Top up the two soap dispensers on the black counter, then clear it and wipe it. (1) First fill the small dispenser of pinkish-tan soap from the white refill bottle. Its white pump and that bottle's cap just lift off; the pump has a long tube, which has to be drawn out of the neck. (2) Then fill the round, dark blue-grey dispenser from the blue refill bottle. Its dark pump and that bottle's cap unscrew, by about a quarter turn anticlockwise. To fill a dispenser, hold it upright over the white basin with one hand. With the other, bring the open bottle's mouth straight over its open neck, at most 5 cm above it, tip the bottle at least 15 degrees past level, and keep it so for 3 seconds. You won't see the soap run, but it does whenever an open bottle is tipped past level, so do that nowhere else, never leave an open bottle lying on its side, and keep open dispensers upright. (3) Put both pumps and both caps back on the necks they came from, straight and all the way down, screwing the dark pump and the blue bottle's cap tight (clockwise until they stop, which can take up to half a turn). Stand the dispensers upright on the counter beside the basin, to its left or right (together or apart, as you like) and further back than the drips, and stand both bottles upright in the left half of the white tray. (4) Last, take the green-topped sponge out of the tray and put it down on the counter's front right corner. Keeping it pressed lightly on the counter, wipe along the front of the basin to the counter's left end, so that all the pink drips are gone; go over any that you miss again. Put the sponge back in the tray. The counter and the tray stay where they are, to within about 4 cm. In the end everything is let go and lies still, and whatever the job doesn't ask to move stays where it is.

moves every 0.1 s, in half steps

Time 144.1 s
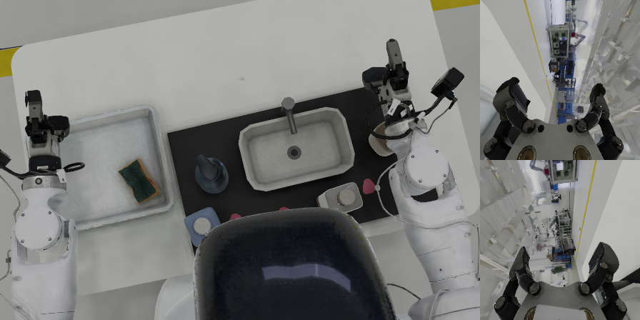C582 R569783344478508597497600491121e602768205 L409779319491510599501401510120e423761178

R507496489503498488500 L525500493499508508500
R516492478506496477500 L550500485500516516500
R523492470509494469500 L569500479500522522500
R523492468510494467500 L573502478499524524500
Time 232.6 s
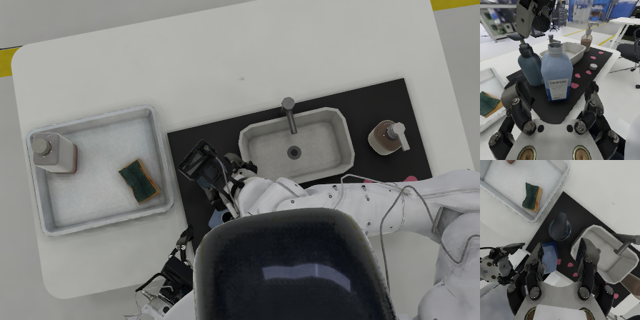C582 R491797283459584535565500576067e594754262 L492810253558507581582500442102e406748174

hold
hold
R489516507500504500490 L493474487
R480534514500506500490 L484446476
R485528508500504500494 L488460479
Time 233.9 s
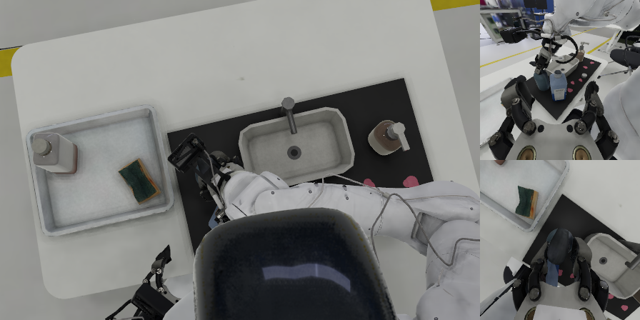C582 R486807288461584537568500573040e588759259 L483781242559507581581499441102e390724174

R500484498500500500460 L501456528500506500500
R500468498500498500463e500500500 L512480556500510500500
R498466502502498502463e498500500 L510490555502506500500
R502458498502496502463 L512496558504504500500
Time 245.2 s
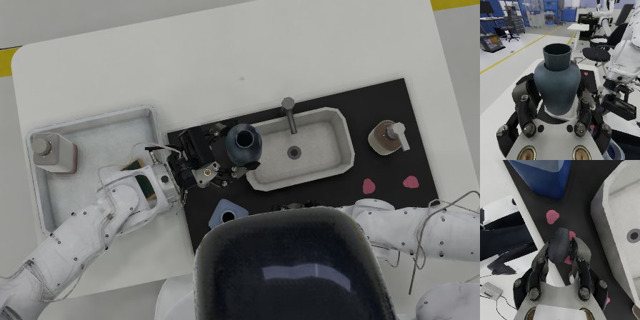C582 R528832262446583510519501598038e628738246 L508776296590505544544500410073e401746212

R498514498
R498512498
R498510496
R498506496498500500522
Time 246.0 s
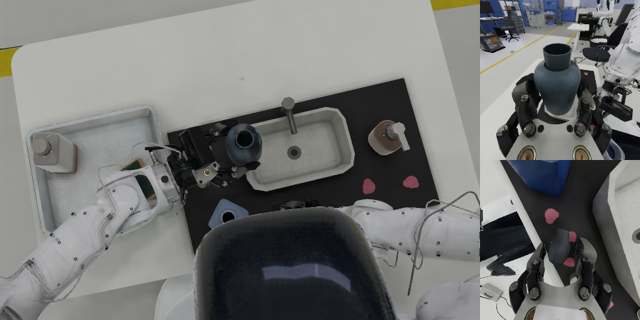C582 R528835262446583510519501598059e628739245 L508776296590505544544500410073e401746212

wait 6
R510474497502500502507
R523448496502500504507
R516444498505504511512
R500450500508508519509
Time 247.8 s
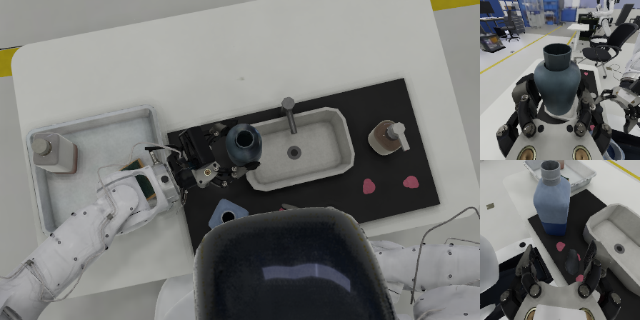C582 R517817258417544534537498593099e631739237 L508776296590505544544500410073e401746212

R483496492506508517505
R487498493504506515505
R484492496506506517505
R485496494506506515500
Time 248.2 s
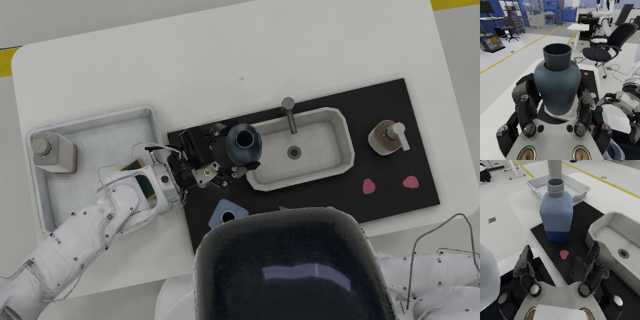C582 R513815257414530540542499591108e628745235 L508776296590505544544500410073e401746212

R486496497505506513500
R494500497503504506500
R494498499503504508500
R490494499505504511500
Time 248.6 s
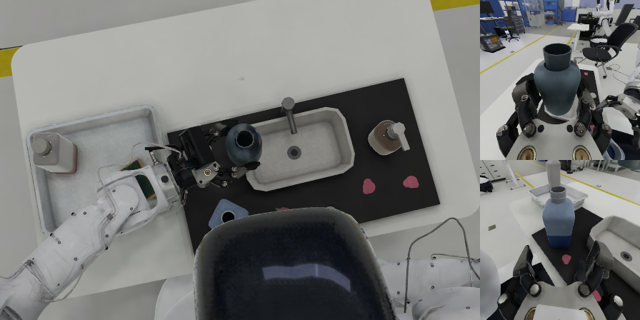C582 R511815256413523544545499589109e626748233 L508776296590505544544500410073e401746212

R488496499505504513500
R492498499503504508500
hold
hold
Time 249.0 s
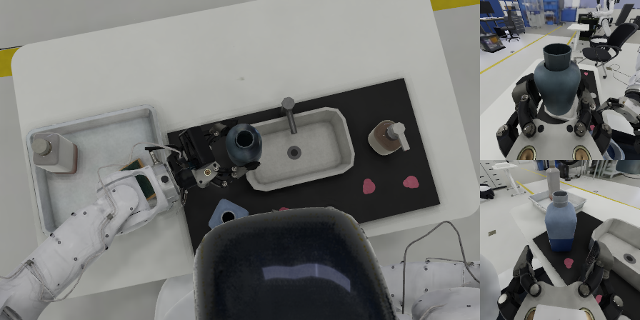C582 R509814256413518546546500589109e624751233 L508776296590505544544500410073e401746212

hold
hold
R476506516500500500491
R449510529500500500491
R457504524502500500494
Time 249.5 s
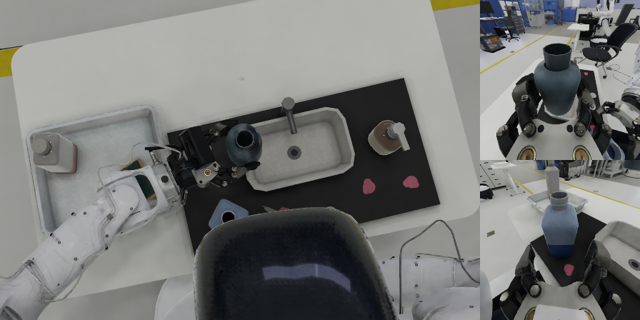C582 R504815259413518546547500588101e620754234 L508776296590505544544500410073e401746212

R457506524502500500484
R449514529500500498485
R459504524500500500490
R474500515
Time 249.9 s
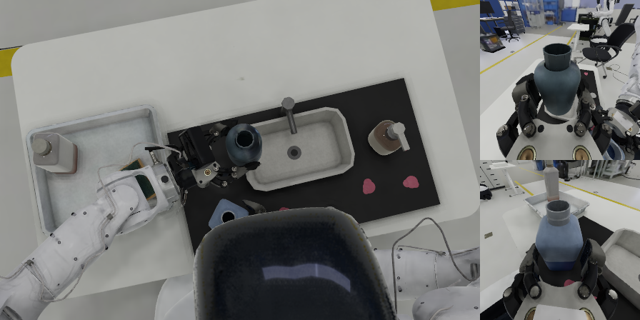C582 R496817263413518546547500588086e615758236 L508776296590505544544500410073e401746212

R479506512
R483502508500500502460
R494502503502500500460
R500502500500500500460
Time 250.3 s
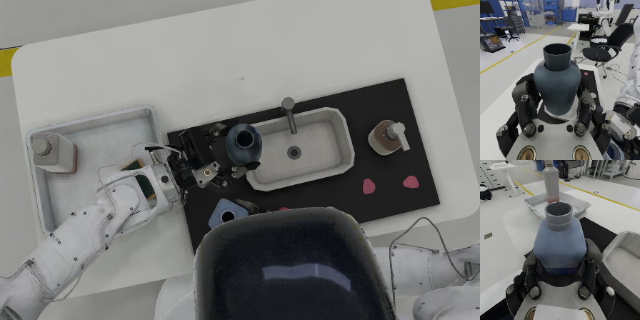C582 R493817264413518546547500588074e613759236 L508776296590505544544500410073e401746212

R500502500500500500460
R500502500500500500460
R502482500
R504460498
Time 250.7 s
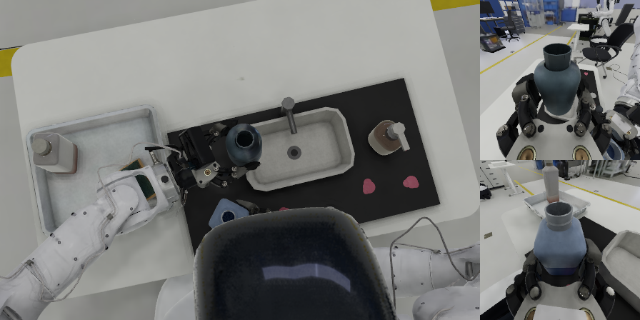C582 R494816264413519546547500588073e614758236 L508776296590505544544500410073e401746212

R515436494502500500490
R526428487504500500490
R524442486
R528446485504498498490
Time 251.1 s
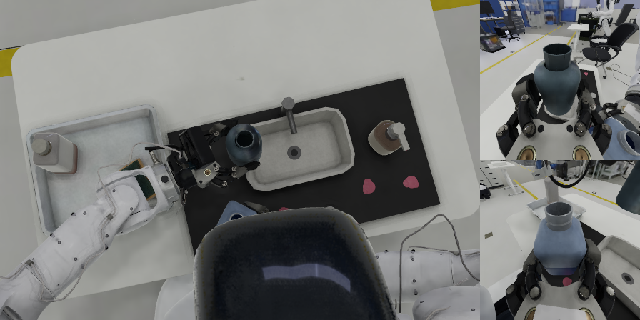C582 R499805262414519547547498588073e622752236 L508776296590505544544500410073e401746212

R536442484506500499490
R544438481506500499490
R526460485
R526460487
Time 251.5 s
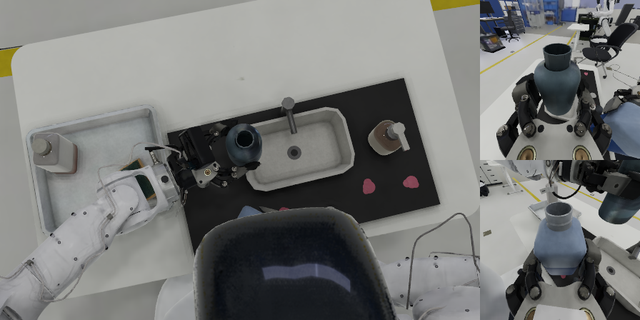C582 R506796259414519547547495588073e629744235 L508776296590505544544500410073e401746212

R534448483504500498490
R543438478506500497490
R526460485
R530464503506500497490
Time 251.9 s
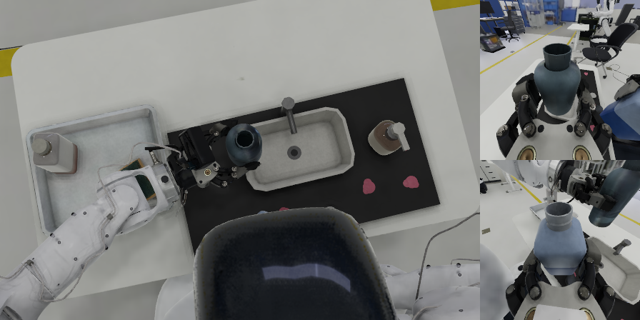C582 R513788256415520548547491588073e635735233 L508776296590505544544500410073e401746212

R543456515511500493490
R533464514508500497490
R521484534511500495490
R520492556517502492490
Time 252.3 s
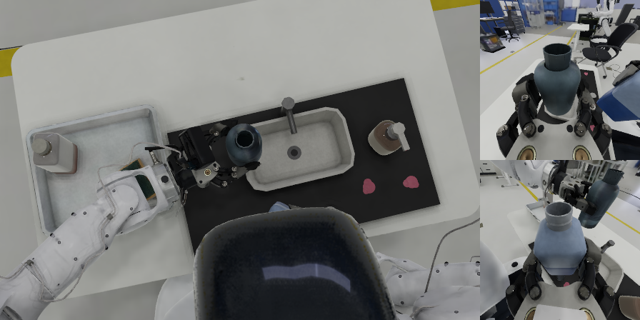C582 R519784261416521550547482587073e639727233 L508776296590505544544500410073e401746212

R525494569519502490490
R523498567517500490490
R523500571517502488490
R522500575519502488490
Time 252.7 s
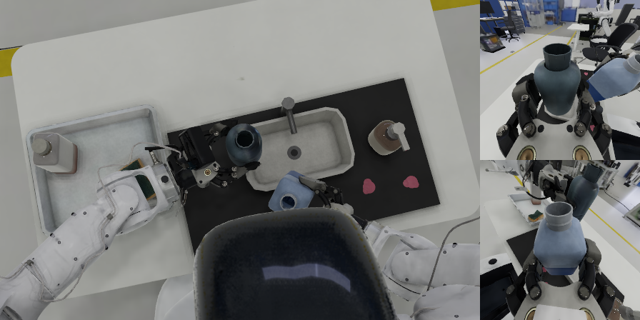C582 R525785275418523553545469583073e640723234 L508776296590505544544500410073e401746212

R513496548513500493490
R513498548513500493490
R516502558515500490490
R522500575519502488490
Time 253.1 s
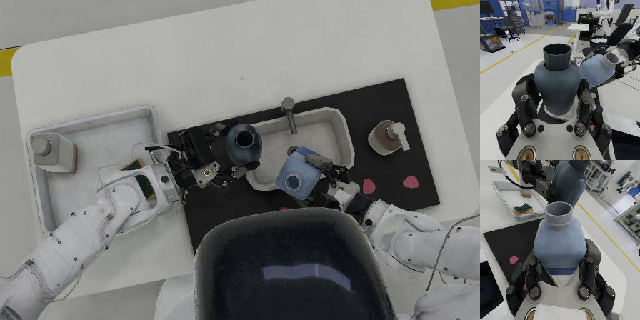C582 R529786286420524555543458580073e640722235 L508776296590505544544500410073e401746212

R511494547515500494490
R511496547513500493490 L508512499
R516500558515500492490 L516524500
R522500575519502490490e496512502 L522532498498498500490
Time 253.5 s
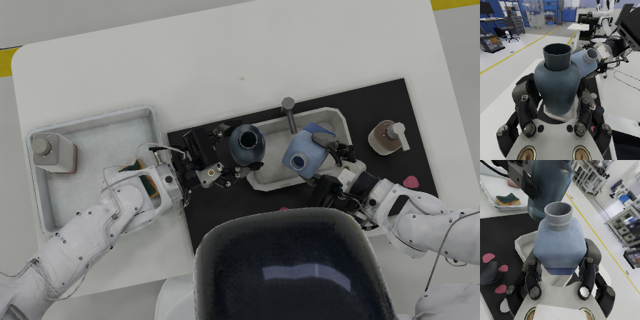C582 R532787297422524558540448575073e639723237 L510778296589505544545500410073e403748213

R511498547513500493490e496512498 L514522497
R513500546513502493490 L517526496500498502490
R516502556515500490490 L522536498
R522500575517502488490 L531544495498498500490
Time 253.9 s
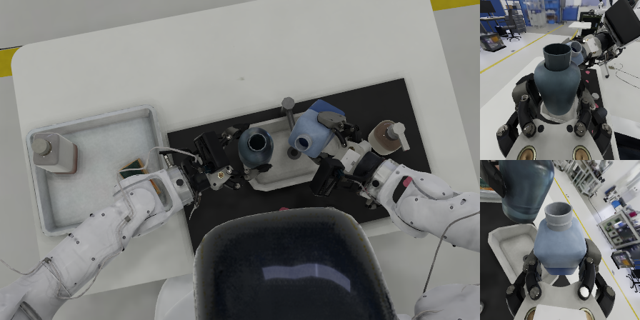C582 R536789307424524561536438570073e638725237 L514784296589506546546501411073e407751213

R513494550513502493490 L520528498
R510496543513500495490 L524536497498498502490
R511498549513500493490 L532546499
R511496545511500495490 L529540495
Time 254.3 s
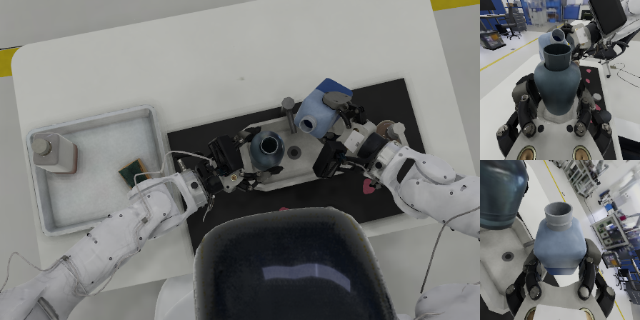C582 R539789317426523563533431565073e637727239 L520791296588507547547500412073e412755215

R504492521506500499490 L523534496498498502490
R498492504 L522534500
R496492502 L525534495
R496492502 L518528498500498500490
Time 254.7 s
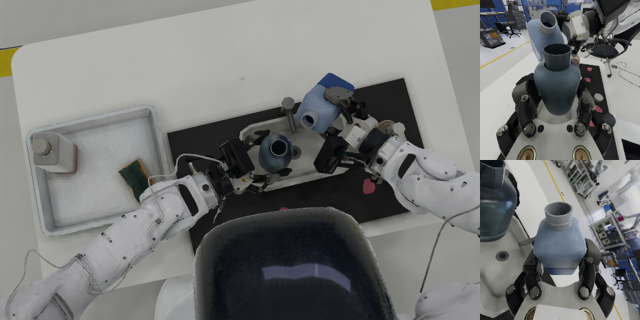C582 R540789318426523563533430564073e637727240 L524797296588508548548500412073e417758216

R496492502 L510518499
R496492502 L508514497
R498496502 L508514497
L510516497
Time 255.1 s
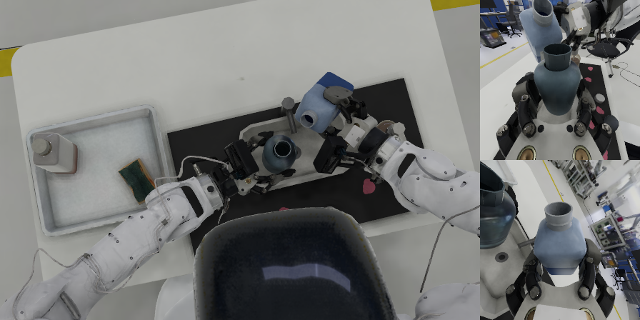C582 R539789318426522563533430563073e637727240 L526800296587508548548500413073e419759216

L510516497500498502490
L508514499
L508514497
L504510498
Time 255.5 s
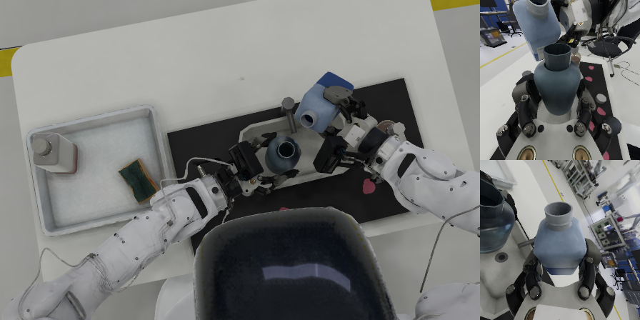C582 R539789318426522563533430563073e637727240 L528802296587508549549501413073e421760216

L502506498
hold
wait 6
R496494496511500493490
R495488493520500484490
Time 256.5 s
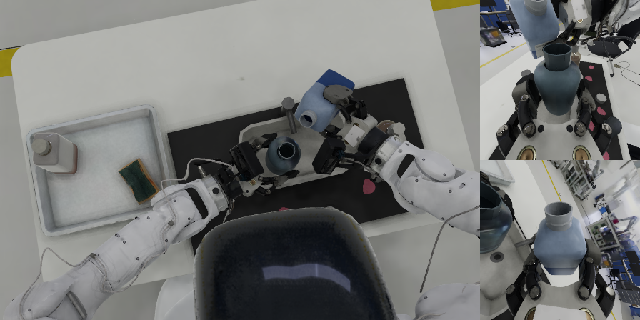C582 R539788319427521564532427560073e637727240 L528802296587508549549501413073e421760216

R489486487522500480490
R489482487526500479490
R488480485527500477490
R490482483527500477490
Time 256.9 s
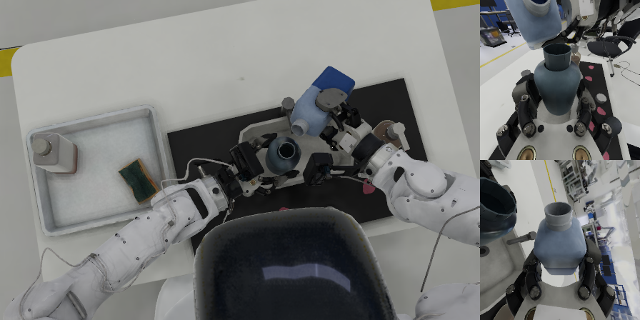C582 R537783316430520569517411542073e637726239 L528802296587508549549501413073e421760216

R490480483528500479490
R490482485527500477490
R490484483527500477490
R490482483527500477490
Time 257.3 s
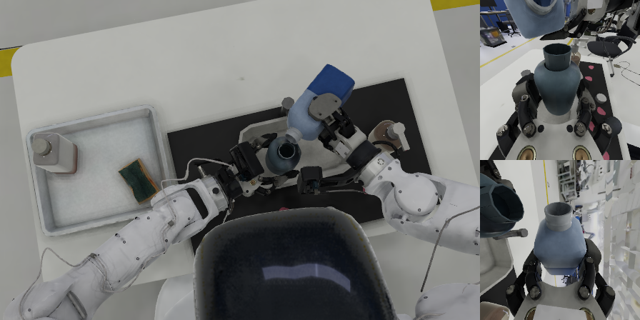C582 R535779314433516573500402522073e637726239 L528802296587508549549501413073e421760216

R493484487527500477490
R493482489526500479490
R497482492526502479490
R497482492526502479490
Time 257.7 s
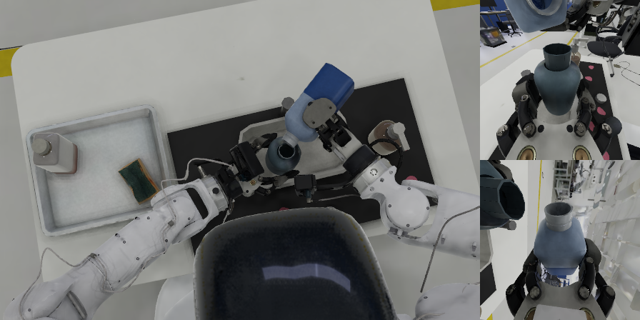C582 R533774312436511576484401501073e637727239 L528802296587508549549501413073e421760216

R497482492527500477490
R497480492527500477490
R497482494524502480490
R497484494520502484490
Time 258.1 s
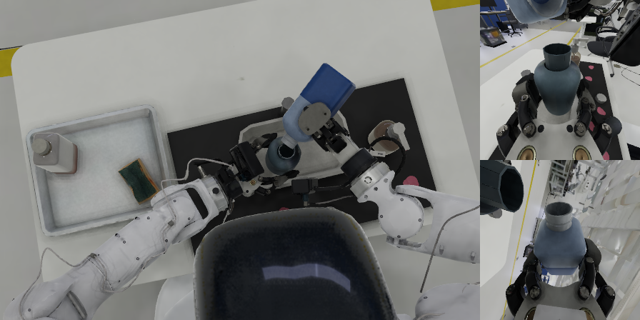C582 R533770311437507577469407483073e637727239 L528802296587508549549501413073e421760216

R499494494509500493490
hold
hold
R502504500
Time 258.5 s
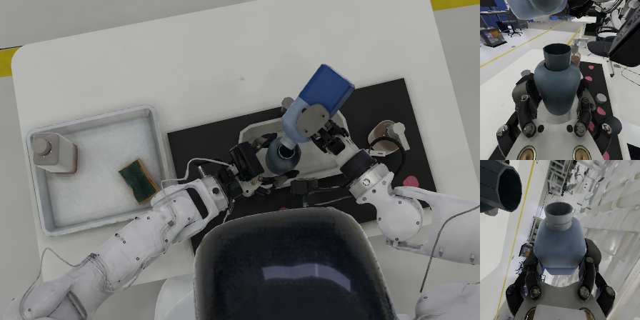C582 R532769310437506577467408480073e637727239 L528802296587508549549501413073e421760216

R502504500
hold
hold
hold
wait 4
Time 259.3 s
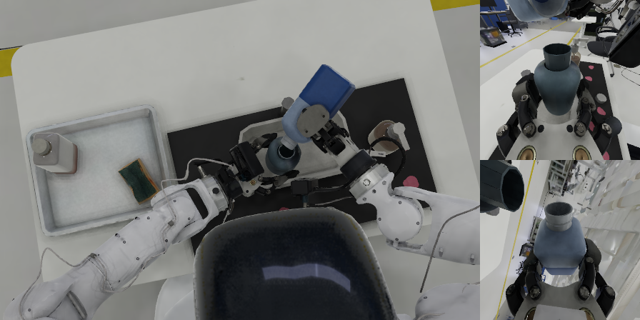C582 R532770310437506577467408480073e637727239 L528802296587508549549501413073e421760216

hold
hold
hold
hold
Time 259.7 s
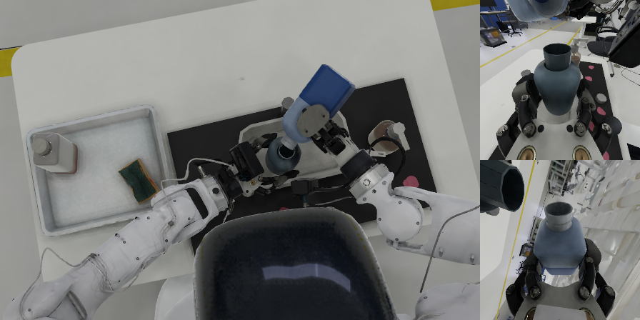C582 R532770310437506578467408480073e637727239 L528802296587508549549501413073e421760216

hold
hold
hold
hold
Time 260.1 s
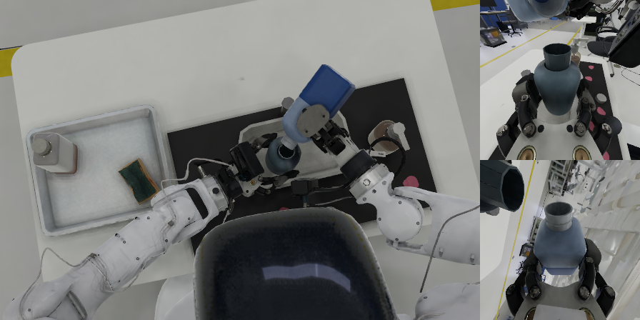C582 R532770310437506578467408480073e637727239 L528802296587508549549501413073e421760216

hold
hold
hold
hold
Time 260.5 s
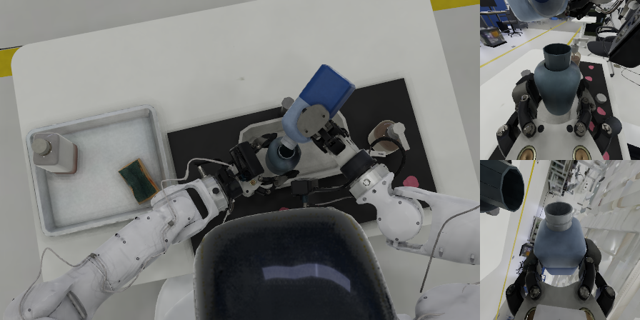C582 R532770310437506578467408480073e637727239 L528802296587508549549501413073e421760216

hold
hold
hold
hold
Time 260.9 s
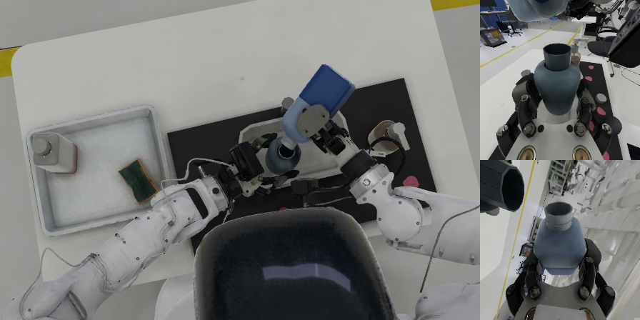C582 R532770310437506578467408480073e637727239 L528802296587508549549501413073e421760216

hold
hold
hold
hold
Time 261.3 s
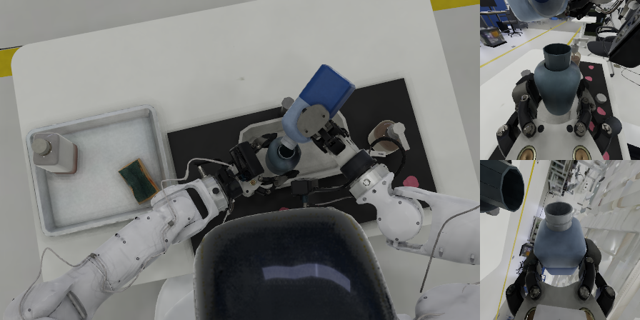C582 R532770310437506578467408480073e637727239 L528802296587508549549501413073e421760216

hold
hold
hold
hold
R502506502491500507490
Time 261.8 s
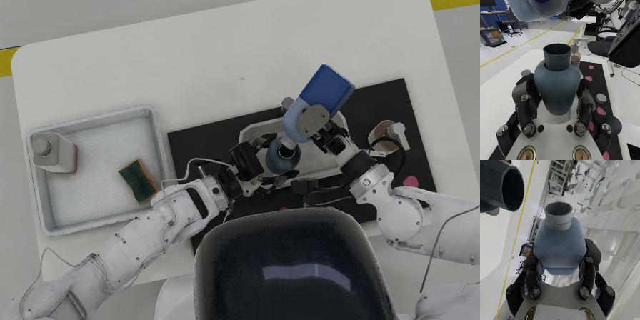C582 R532770310437506578468407482073e637727239 L528802296587508549549501413073e421760216

R504514502482500514490
R504518504476500520490
R505520507471500523490
R505520507471500523490
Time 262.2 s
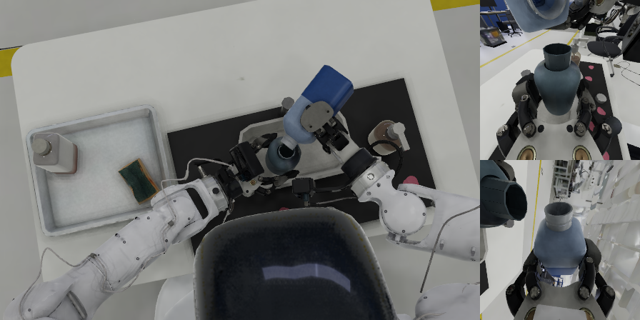C582 R533774311436512576483402501073e637727239 L528802296587508549549501413073e421760216

R505520507473500523490
R505520507473500523490
R505520507471500523490
R507518511471498523490
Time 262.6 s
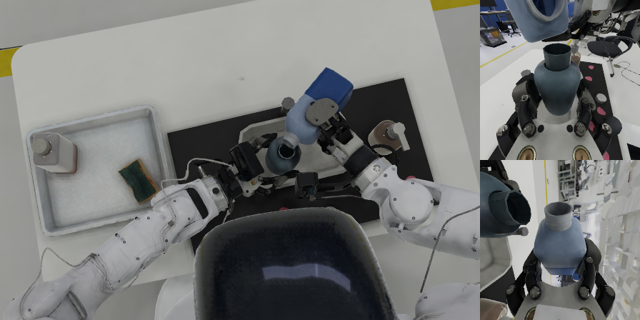C582 R534779312434517573498402520073e637727239 L528802296587508549549501413073e421760216

R510514515473498523490
R514512520475500524490 L472500503
R512510517476502522490 L441502508
R509506513484500514490 L442504512
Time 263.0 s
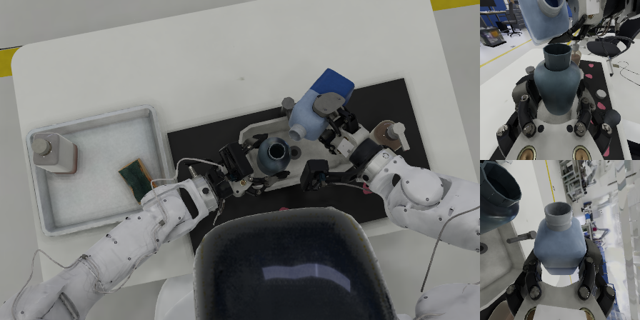C582 R536784315431520569515410541073e637726239 L522803296587508549549500413073e418759215

R505504511487500513490 L442500516
R507508511484500514490 L434496515
R507506511484500516490 L423498520
R507508511480500518490 L439478530
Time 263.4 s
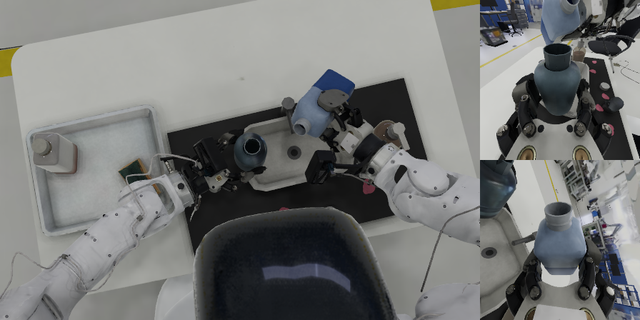C582 R538786316429522567524418552073e637726239 L510802298587508549549500413073e412755215

R505510511476498520490 L451460541
R503506508484498514490 L468460537
R492498497489500513490 L484456537
R482498482487498513490 L496448540
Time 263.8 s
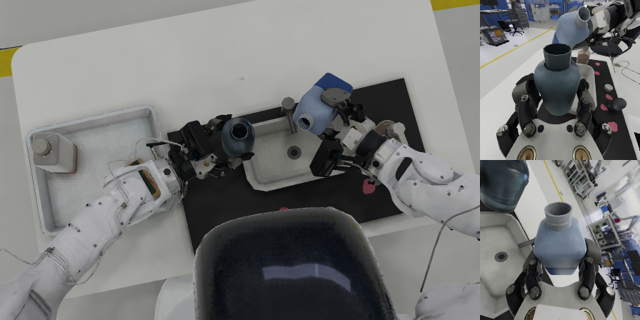C582 R538788316427523564532429562073e637727240 L505795305587509549549500413073e409752217

R475498473484496514490 L497434550
R464494460484496514490 L495444544
R451492447485496512490 L494454536
R446492440485494512490 L495458530
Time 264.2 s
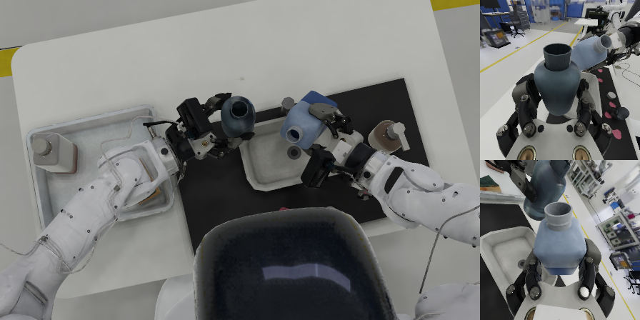C582 R530788308423524559536439571073e636728239 L505785312587509549549500413073e408750220

R468494462491496507490 L496472520
R468494462491498507490 L495486510
R459494453487498509490 L496498502
R446492438485494512490 L496498504
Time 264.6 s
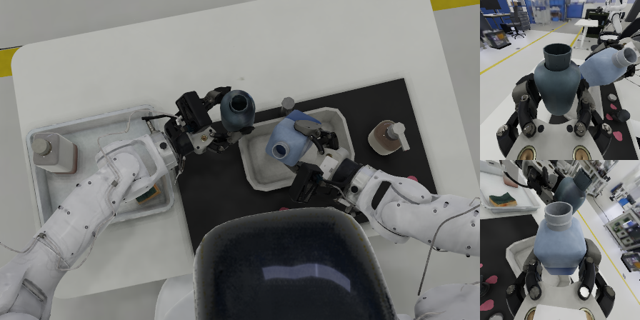C582 R523787299421525556538448576073e636730239 L505783314587508549549501413073e408750221

R464492460491496509490 L498498504
R466494460491496509490e495520489 L498498504
R459492451489496509490e491524489 L498498502
R448490440485496510490
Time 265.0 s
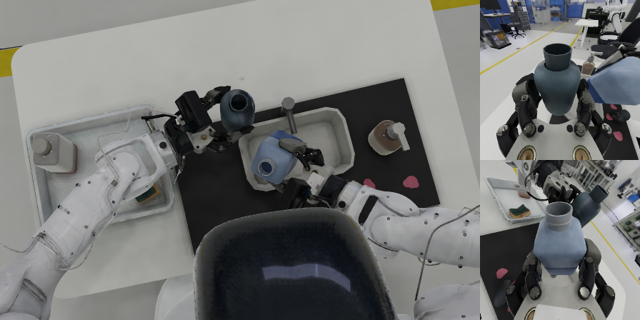C582 R515787290418525552538456581073e634734238 L505782314587508549549501413073e408749221

R464490460491498509490
R466492460491496509490
R459494451487496511490
R448490438485496512490
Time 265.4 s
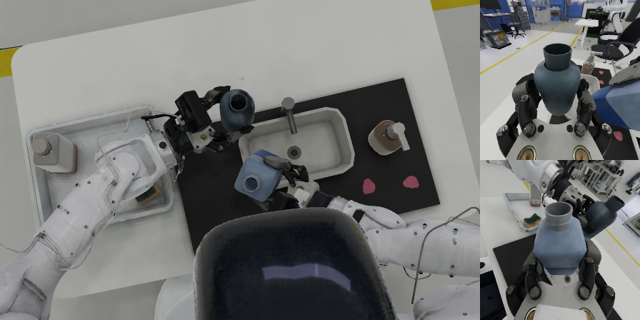C582 R507786281416524549539465585073e632739238 L505782314587508549549501413073e408749221

R464492458491496509490
R460500464489496509490
R450508463485496510490
R446510458485496512490
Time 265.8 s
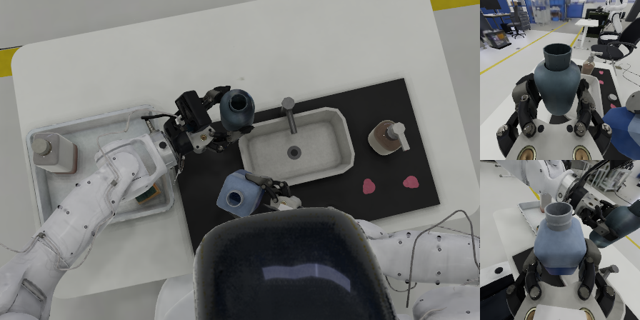C582 R499787274413523544539476589073e627745238 L505782314587508549549501413073e408749221

R450526479487496511490
R448542493485496512490
R448546501485496512490
R449548505487496511490
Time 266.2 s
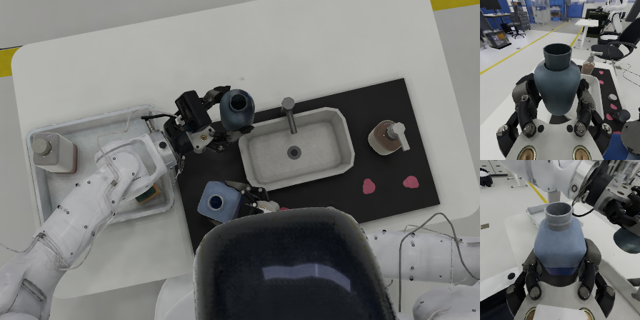C582 R488796272411521539538489592073e619754238 L505782314587508549549501413073e408749221

R451550509489496511490
R453550509489496511490
R469530509493498507490
R479526508495500506490
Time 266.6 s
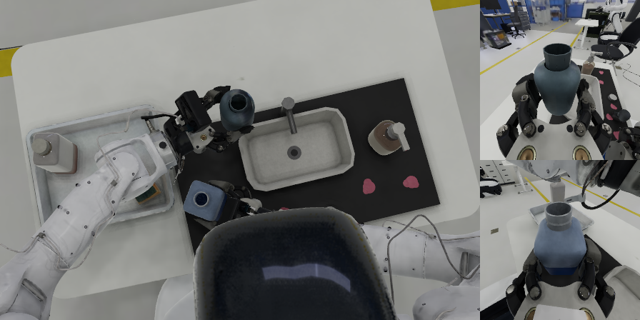C582 R481806273409519536536498593073e610760239 L505782314587508549549501413073e408749221

R483528506495500506490
R484532502
R488526501498500504490
R490518499
